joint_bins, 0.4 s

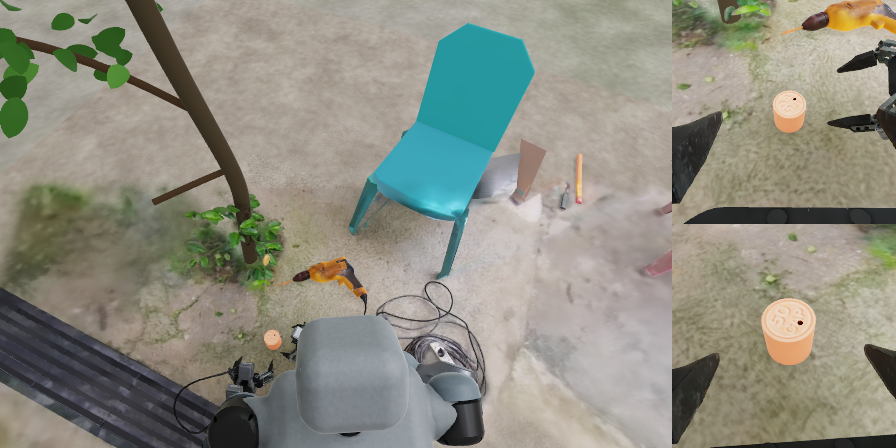R joints -46 73 -39 79 19 -18 -5, 356 190 116, 33 71 -62, 91 -42 0, 101. L joints 125 -67 -39 -121 -20 4 3, 261 272 244, 81 -14 -57, -16 -99 1, 101. Camera -108 23 1607, 54 -3 -84, -7 -100 -1

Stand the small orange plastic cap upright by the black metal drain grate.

done
